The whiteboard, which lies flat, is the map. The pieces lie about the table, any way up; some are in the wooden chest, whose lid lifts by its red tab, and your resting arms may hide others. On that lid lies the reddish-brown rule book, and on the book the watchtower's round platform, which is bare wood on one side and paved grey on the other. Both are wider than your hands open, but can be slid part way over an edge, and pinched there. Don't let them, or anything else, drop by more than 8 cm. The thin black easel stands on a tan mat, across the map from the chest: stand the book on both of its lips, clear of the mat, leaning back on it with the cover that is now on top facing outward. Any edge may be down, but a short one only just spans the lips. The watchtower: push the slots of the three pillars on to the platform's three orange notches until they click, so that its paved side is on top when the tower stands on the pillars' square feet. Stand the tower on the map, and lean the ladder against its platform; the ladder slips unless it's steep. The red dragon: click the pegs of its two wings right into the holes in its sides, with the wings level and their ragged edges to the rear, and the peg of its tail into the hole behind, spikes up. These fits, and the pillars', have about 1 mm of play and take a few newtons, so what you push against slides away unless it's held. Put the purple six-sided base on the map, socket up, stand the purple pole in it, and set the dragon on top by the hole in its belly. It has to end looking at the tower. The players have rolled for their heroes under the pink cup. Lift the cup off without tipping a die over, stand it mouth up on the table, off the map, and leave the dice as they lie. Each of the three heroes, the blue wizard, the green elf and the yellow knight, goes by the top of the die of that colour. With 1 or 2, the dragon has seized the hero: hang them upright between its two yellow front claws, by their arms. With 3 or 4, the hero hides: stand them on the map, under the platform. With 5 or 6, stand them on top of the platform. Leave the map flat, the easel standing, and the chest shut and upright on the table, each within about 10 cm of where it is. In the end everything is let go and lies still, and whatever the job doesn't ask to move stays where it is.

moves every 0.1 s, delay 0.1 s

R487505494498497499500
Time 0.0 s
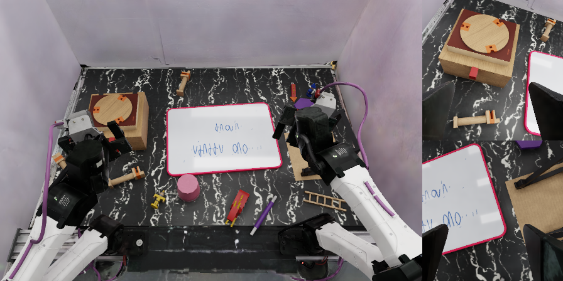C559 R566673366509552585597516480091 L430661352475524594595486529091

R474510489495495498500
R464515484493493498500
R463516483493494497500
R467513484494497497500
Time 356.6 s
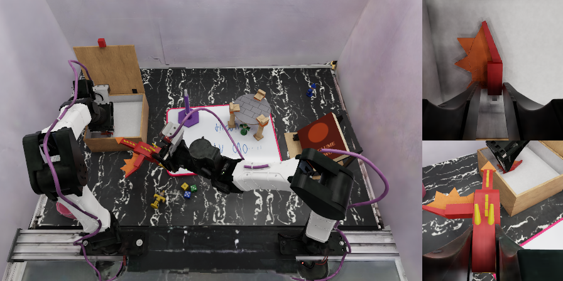C559 R461682350411514543543498590020 L410712390496588548600501507029

L502506503476500500500
L503512494472499500500
L504513488470499501500
L505511486476499501500
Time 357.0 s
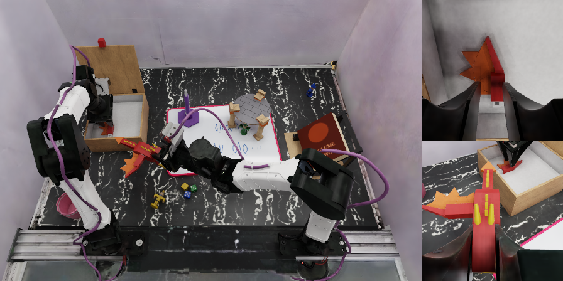C559 R461682350411514543543498590020 L409711395498594534600500507029

L504509485483499501500
L503508484488499501500
L502506490492499502500
L501505495494499502500
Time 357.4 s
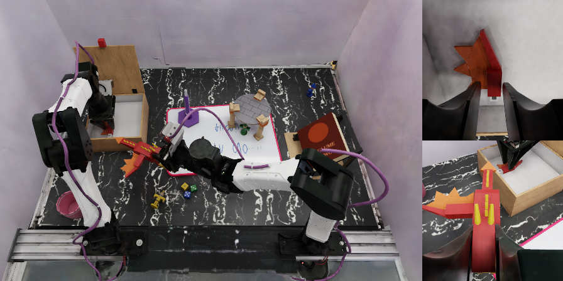C559 R461682350411514543543498590020 L410713392500598521600499506029

L501505497495499502500
L501505499496499502500
L502504499497499501500
L501502500
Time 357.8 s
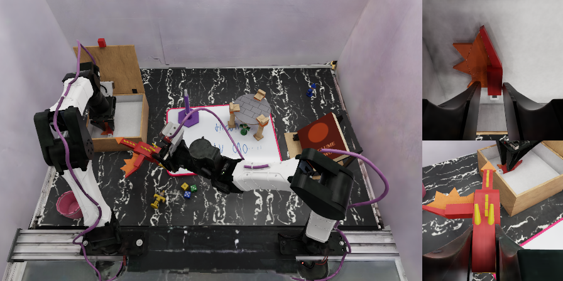C559 R461682350411514543543498590020 L410713391498598517600501506029

hold
hold
hold
hold
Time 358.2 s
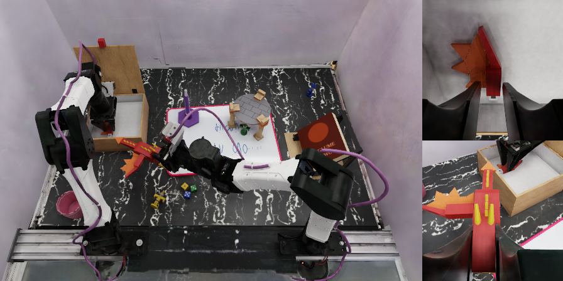C559 R461682350411514543543498590020 L410714391498599516600501507029

hold
L500500503
L501499506
L501499505
L501500503
L501501499500500500471
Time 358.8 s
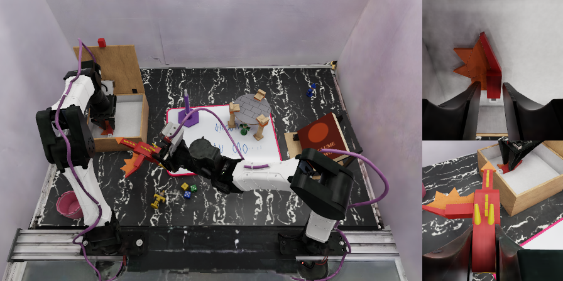C559 R461682350411514543543498590020 L410713393497599517600501507029

L502501499500500500471
L502501499500500500482
L501501499500500500484
L501501499500501500484
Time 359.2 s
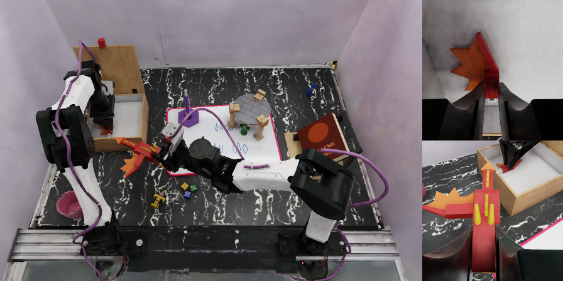C559 R461682350411514543543498590020 L410713393497599517600502507017

L501501499500501500484
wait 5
L500489497
L500477495
L503466493
L505455491
L517453491502504501490
L529454489504508501490
L538460486503511501490
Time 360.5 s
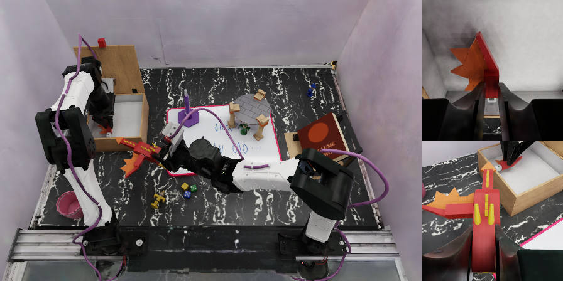C559 R461682350411514543543498590020 L413707390498599514600502505017

L542468485502512501490
L541476482500512501490
L539481481499511501490
L539481481500511501490
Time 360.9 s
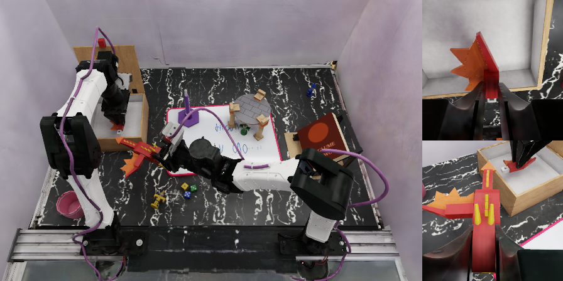C559 R461682350411514543543498590020 L427699388499598518600502490017

L540479482501511501490
L539478482501510501490
L539478483501510501490
L538479483501509501490
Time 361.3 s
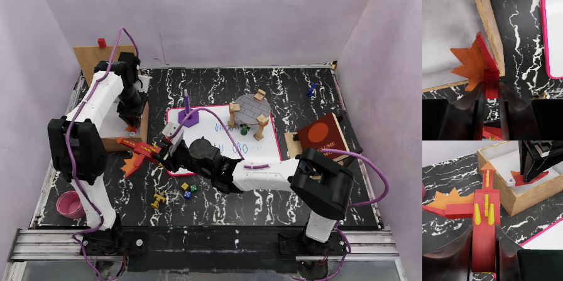C559 R461682350411514543543498590020 L441696384501598517597503476017

L538479484501509501490
L535477485502509500490
L531475488502508500490
L525474491503506500490
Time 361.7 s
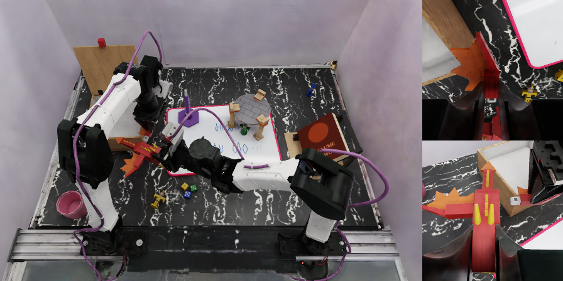C559 R461682350411514543543498590020 L454694378502599515593503463017

L520475494504504499490
L515479494503503500490
L510482495503501500490
L504482495503500500490
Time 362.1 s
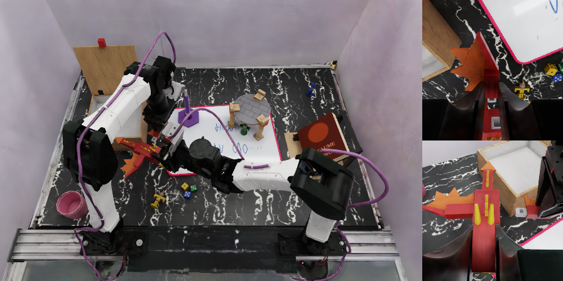C559 R461682350411514543543498590020 L462692376503599515590504456017

L500483494503499499490
L496483493503498499490
L495484491503498499490
L494487488
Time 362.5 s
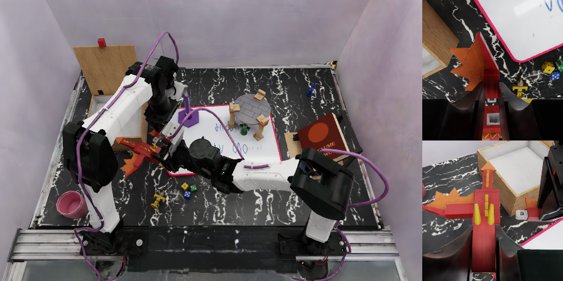C559 R461682350411514543543498590020 L463690375504599517589504455017

L495490488
L496492492
L498492496
L498492498
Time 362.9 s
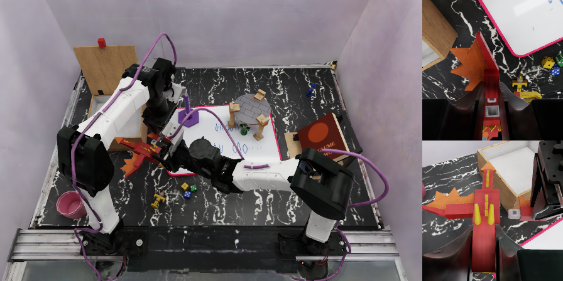C559 R461682350411514543543498590020 L462689372504599516589504455017

L498492498
L498492498
L498492498
L498492499
L498493499
L499496499
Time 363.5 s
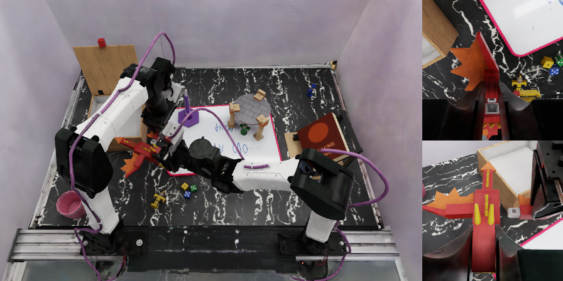C559 R461682350411514543543498590020 L462688372504598518590504456017

hold
hold
L500499502
L501499502
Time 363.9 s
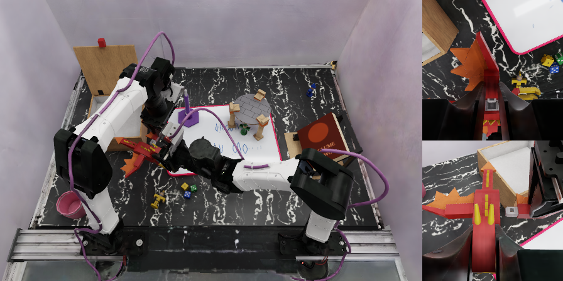C559 R461682350411514543543498590020 L461687371503598517590504457017

L501499502
L501499502
L501499502
L501499502
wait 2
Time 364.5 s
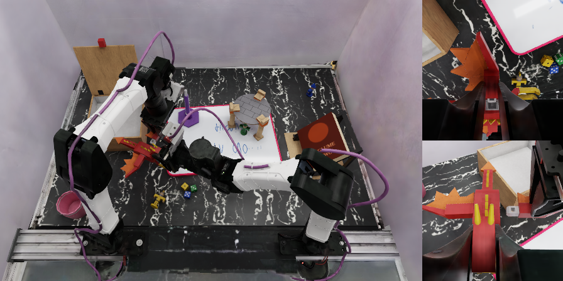C559 R461682350411514543543498590020 L462687371504598518590504457017

hold
L500502500
L500502500
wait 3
R501499503501499500490
R503499505501498499490
R503499505
R503499506
R502499504
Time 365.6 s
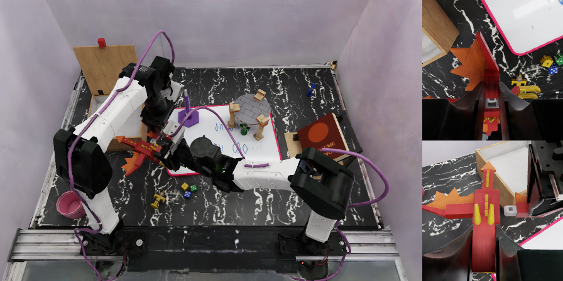C559 R462682352411514544544498590020 L462687372504598518590504457017

hold
hold
hold
hold
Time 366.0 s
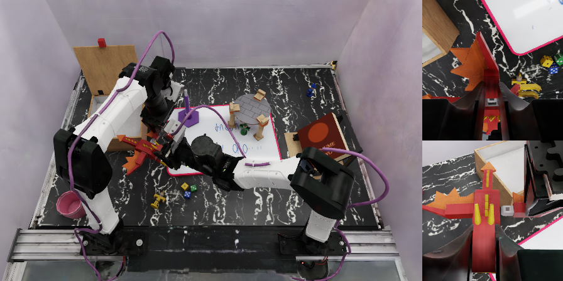C559 R462682352411514543543498590020 L462687372504598518590504457017

hold
hold
hold
hold
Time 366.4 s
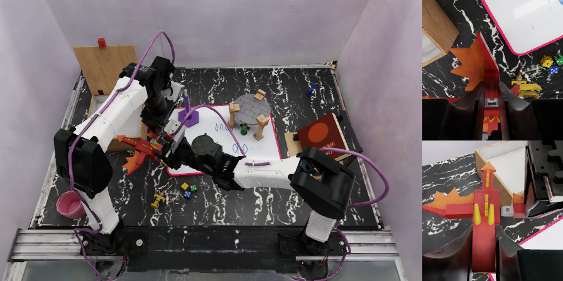C559 R462682352410514542542498591020 L462687372504598518590504457017

hold
R500498500
R500497501
R500496501
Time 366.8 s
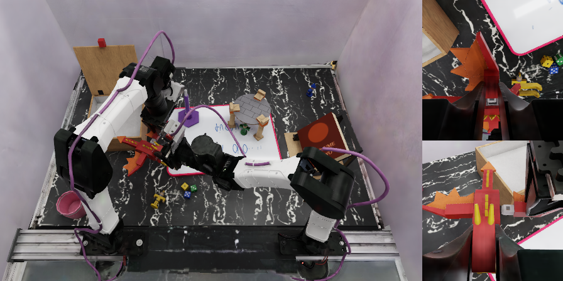C559 R462683352410515542542497591020 L462687372504598518590504457017

R499496501
R499496500
R499496500
R499496500
R500496502501500502490
R501496503
R501496505
R502496506
R501496505
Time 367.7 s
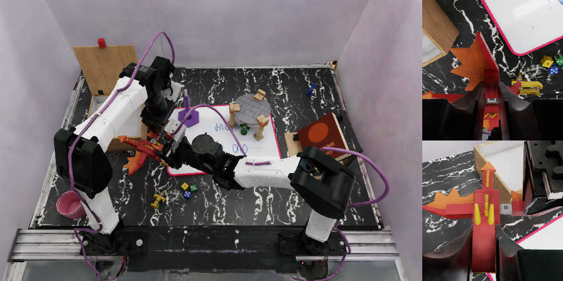C559 R463683353410515542542497591020 L462687372504598518590504457017

R502496507
R502496506
R501496506
R501496505
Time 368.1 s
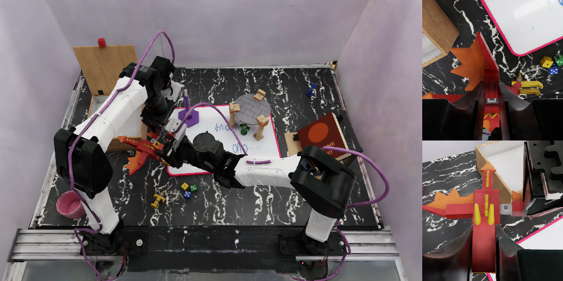C559 R463683353410515540540498591020 L462687372504598518590504457017

R501496505
R501496504
R501496505
R501496504
R501497504
